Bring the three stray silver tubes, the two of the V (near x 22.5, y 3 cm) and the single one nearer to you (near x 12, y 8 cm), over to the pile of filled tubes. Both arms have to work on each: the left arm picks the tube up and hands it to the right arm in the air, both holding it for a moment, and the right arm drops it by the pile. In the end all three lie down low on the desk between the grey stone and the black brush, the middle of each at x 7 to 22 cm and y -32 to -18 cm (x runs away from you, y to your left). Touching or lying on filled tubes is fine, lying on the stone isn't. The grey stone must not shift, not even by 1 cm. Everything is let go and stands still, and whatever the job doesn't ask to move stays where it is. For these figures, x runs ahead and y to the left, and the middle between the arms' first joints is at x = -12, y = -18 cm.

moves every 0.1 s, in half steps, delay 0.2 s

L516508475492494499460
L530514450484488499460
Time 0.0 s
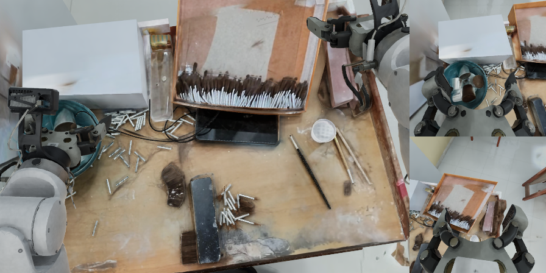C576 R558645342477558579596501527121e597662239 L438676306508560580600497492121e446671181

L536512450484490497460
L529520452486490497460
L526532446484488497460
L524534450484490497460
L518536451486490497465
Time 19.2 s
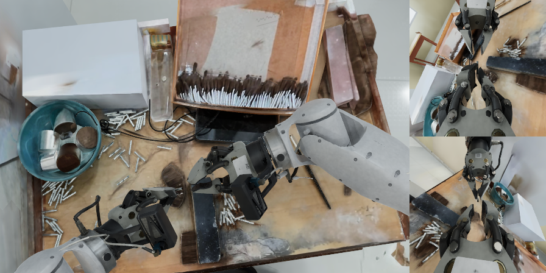C576 R494678272409522465459452577017e610650245 L487683273567545559536549421001e415650157

R483502491e495492512
R485502491e497488516
R488504493
R488502495
R490500495
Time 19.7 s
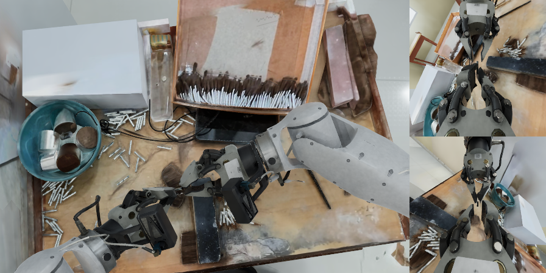C576 R490679271409521465459452577017e609650246 L487683273567545559536549421001e415650157

R494500498500500502483
R496500498500500502483e501492508
R498500498498500500493e501492508
hold
hold
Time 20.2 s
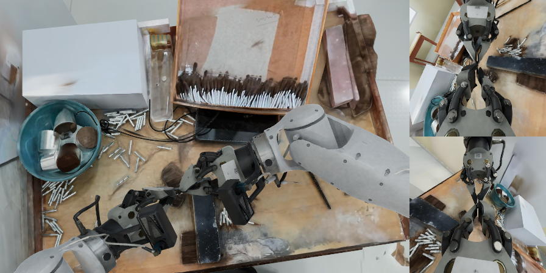C576 R489680271409521465459452578002e609649247 L486683273567545559536549421000e415650157

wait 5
L500500500500500500516
L500498500500500500516
R528498506500504496499 L484506503492494503511
R557496516499510492500 L468512506483486507500
R573498521499514490500 L461512509481484509500
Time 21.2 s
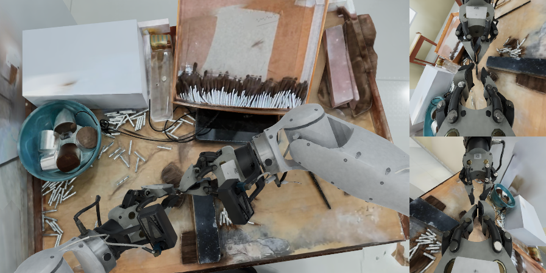C576 R490679271409521465459452578002e610648247 L486683273567546558536548420014e415650157

R577504516499516488499e566458477 L461512507481484509500
R578512508497516488500e566454473 L457512511481484509500
R578516504497514486500 L459512511483484509500
R576522499497514486500 L459514513483484509500e493504516
R575528495499514488500 L459518509481484507500e487502519
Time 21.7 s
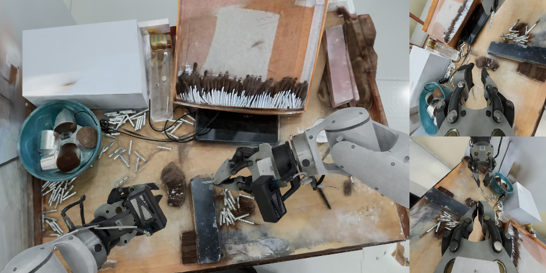C576 R508679274407530477466458584002e625640240 L475689274554563556545535418015e417652158

R573532495497516488500 L459520509483484509500
R569540493497518486500 L457522509481484511500
R565546489497518484500 L459522509481484509500
R561548486495516486500 L461520511483484509500
R549558485495518486499 L461522509481484509500
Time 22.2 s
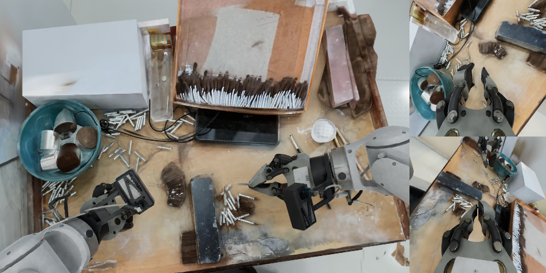C576 R524687273409540490474462589002e635633231 L466695275541576551554525419015e417654162

R539570487495520482499 L465522510479484509500
R529568484493518483499 L467520510481484509500
R515542489497510492499 L467522510479482511500
R507524492 L463526507473478512500
R502510496500500500515 L479514507485488507500e483500539
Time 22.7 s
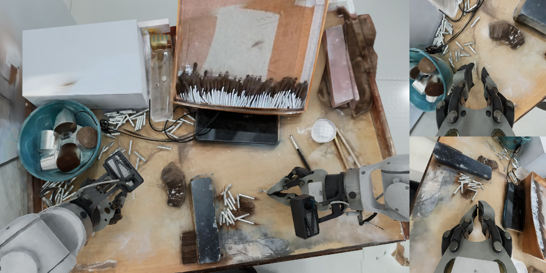C576 R532700271413549501483467593002e639630225 L456701276527587540564515425015e417658170

R502506496498500500515 L495502508e473486518
R512490499498500500512 L496502500
R520476499 L496500500
R524472504 L496500502
R520476503 L496500502e477486508
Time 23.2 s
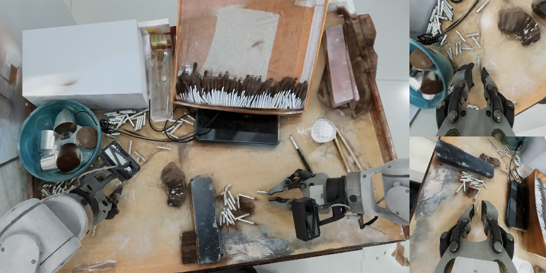C576 R533699270413549501483468593016e639629224 L454703277523590536567512427015e415658175

R516482503 L496500502e473482508
R514484503 L494502500
R512486503 L496502500
R510488503
R510488503 L496502500e481488507
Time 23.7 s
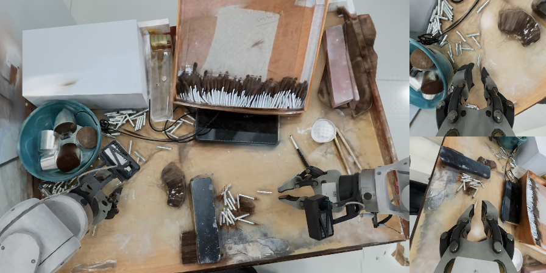C576 R537694271413549501483468593016e641625222 L454703277523590536567512427015e412655176

R510488503 L496502500e479484509
R508490503 L496500502
R506496500
hold
hold
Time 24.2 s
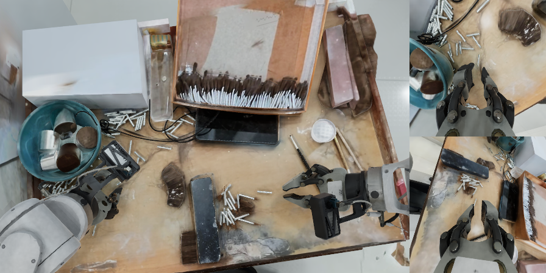C576 R539691271413549501483468593016e642623222 L454703277523590536567512427015e410654177

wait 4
L506510504496500502500
L509518511492500503500
L511514511494500502500
L509510509496500504500e492498529
L508514507494500506500e488494533
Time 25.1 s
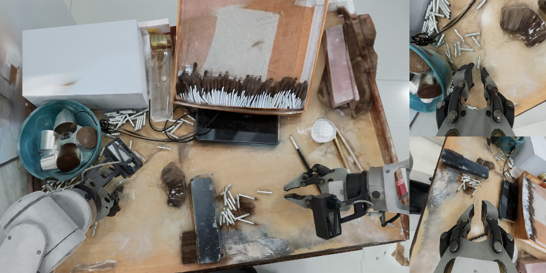C576 R539691271413549501483468593016e642622221 L454706278521592533567511427015e410655181

L506514506494502506500
L506512506494500504500
L506510502
L504510502e485488513
L502510500e477482510
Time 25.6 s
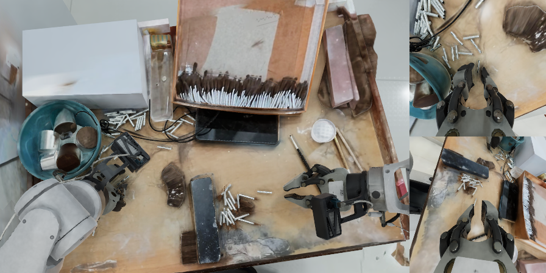C576 R539691271413549501483468593016e642622221 L455709279517595528567509426015e409655187

L498510500
L498508498498500502485
L498508496498500502485
L498508496498500500494
L500506498
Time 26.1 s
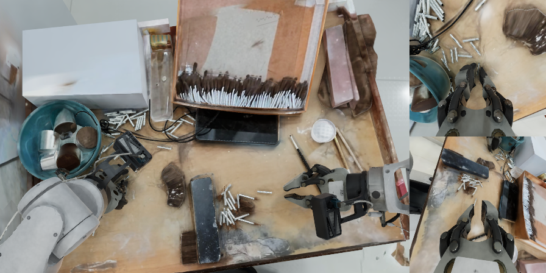C576 R539691271413549501483468593016e642622221 L456710280517594528567509426001e407653188

L498506496
L498506496
L498506496
L498506496
L498506496
L498506496
L498506496
L498506496
L498506496
L498506496
R478488504502494502500 L498496496502502500500
R455478509502490506500 L500486496506504498500
R441470514503490510500 L516474495517512491500
R439470514503490510500 L530468494525518488500e473470462
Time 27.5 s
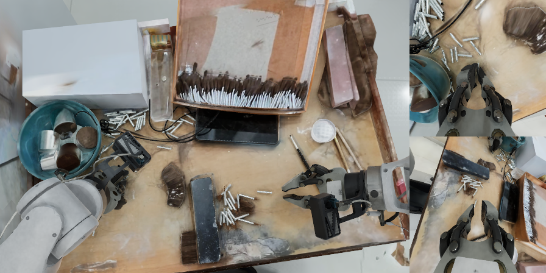C576 R536690271412548498480468593016e641624223 L456709280519594529566510426001e406652187

R439470512503488510500 L535468486525520488500e473468460
R439470512503488510500 L539466485525520488500
R437472510503486512500 L543466485525518488500
R437474508503486512500 L545468483525518488500
R437476508503486512500 L547468481527520488500
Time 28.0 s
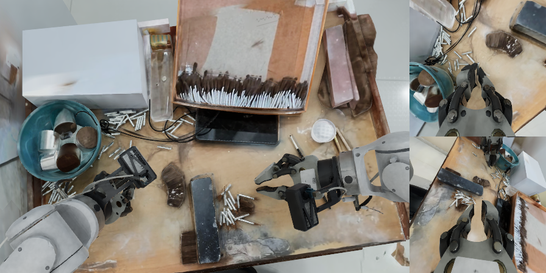C576 R523684274410542491474464590016e636631230 L464700279534583545556520420001e401646179

R435476505503486512500 L546468479525520488500
R436480501503484514500 L545470481525520488500
R436482497503482514500 L543470483525518488500
R460492499501490508500 L527484486515510493500
R464492497501490508500 L523488488512510495500
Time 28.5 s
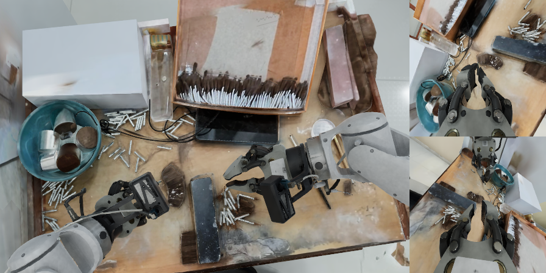C576 R509679275408532480467459585016e627639239 L477690277551565556545535418001e399641172

R464496493501488508500 L525484492515512493500
R460496493501488508500e468502532 L523486490513512493500
R472496496502492506500e478496527 L513494491508506495500
R478498496502494504500 L511496493508506497500
R480500495502494504500 L511496493508506497500
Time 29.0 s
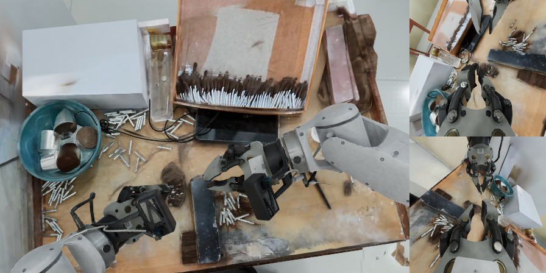C576 R500678274408526471462455581016e619642245 L483685275561554559540543419001e398639170

R480502493502492506500 L510496495506506496500
R482500495502494506500 L508498495506506496500
R482500497502494504500 L508496495508506497500
R482500495502494504500 L508496495506506496500
R486500497 L508498495504504498500
